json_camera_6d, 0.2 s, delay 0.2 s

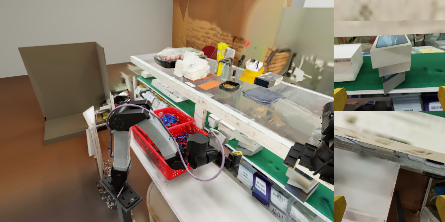R 394 172 491, 32 60 73, 73 34 -60, 94. L 255 143 758, 87 -22 44, 49 44 -75, 94. Camera 579, 0 -87 -49
{"right": {"position": [0.394, 0.172, 0.491], "rotation": [0.610, -0.723, 0.324, 0.726, 0.345, -0.596], "gripper": 0.094}, "left": {"position": [0.255, 0.143, 0.758], "rotation": [0.032, -0.869, -0.495, 0.490, 0.445, -0.750], "gripper": 0.094}}

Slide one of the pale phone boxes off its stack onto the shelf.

{"right": {"position": [0.394, 0.172, 0.491], "rotation": [0.610, -0.723, 0.324, 0.726, 0.345, -0.596], "gripper": 0.094}, "left": {"position": [0.259, 0.133, 0.751], "rotation": [-0.011, -0.863, -0.504, 0.492, 0.434, -0.754], "gripper": 0.094}}
